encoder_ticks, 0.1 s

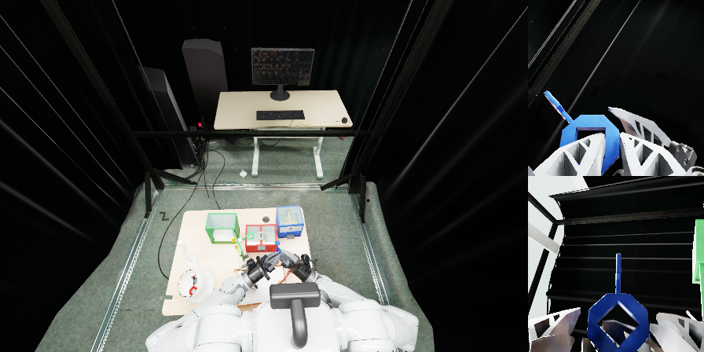R joints -91 -43 34 -103 121 2 49, 312 -4 260, 57 74 37, 15 35 -93, 55. L joints 96 -39 -43 -108 -68 -29 -34, 303 3 269, 49 -82 30, -81 -30 50, 9. Camera -57 72 1274, 64 -1 -77, -3 -100 -1
1015,1560,2435,881,3421,2072,2609,55,3142,1603,1560,824,1272,1720,1656,9

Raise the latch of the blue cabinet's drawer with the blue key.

1019,1555,2436,880,3422,2071,2601,51,3142,1603,1560,824,1272,1720,1656,0
